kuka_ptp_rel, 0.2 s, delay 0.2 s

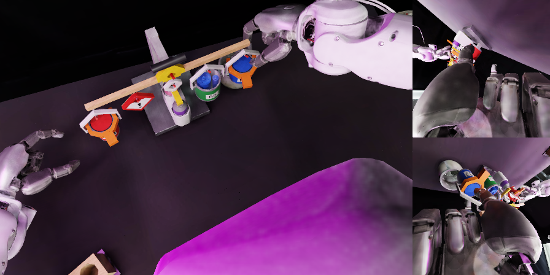R joints 89 -47 -10 88 -71 6 -23, 548 -131 166, 1 34 -94, -99 11 3, 20, tips -41 -81 193, -37 -112 197, -24 -81 96, -2 -80 90, 17 -88 80. L joints 53 -72 9 80 -65 -16 21, 481 317 93, 22 -74 -63, 96 28 0, 65, tips -50 61 189, -50 143 195, -24 86 93, -4 87 86, 15 92 76. Camera 187 88 795, 31 -10 -94, -31 -95 0

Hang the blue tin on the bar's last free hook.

R: PTP_REL {A1 0.56, A2 -0.23, A3 0.22, A4 -0.22, A5 0.35, A6 0.74, A7 0.15}
R: GRIP(23.1)
L: GRIP(67.0)
